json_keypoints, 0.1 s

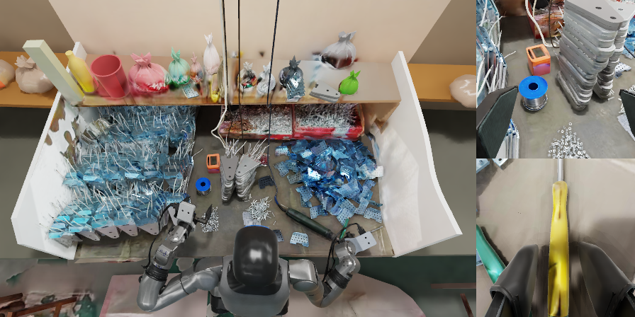R 158 -402 17, 44 -56 -70, -87 -46 -18, 32. L 224 195 199, 89 -31 -33, -32 -95 2, 82. Camera -107 45 1157, 47 2 -88, 4 -100 0
{"right": {"points": [105.5, -335.6, 101.3, 180.6, -390.8, 21.5, 135.7, -414.2, 12.1]}, "left": {"points": [117.2, 232.9, 237.9, 207.8, 147.2, 200.1, 240.7, 243.5, 197.6]}}

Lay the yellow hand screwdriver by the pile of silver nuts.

{"right": {"points": [109.4, -334.3, 95.2, 182.6, -391.9, 15.2, 136.1, -414.6, 6.2]}, "left": {"points": [117.2, 232.8, 237.9, 207.7, 147.1, 200.0, 240.7, 243.4, 197.6]}}
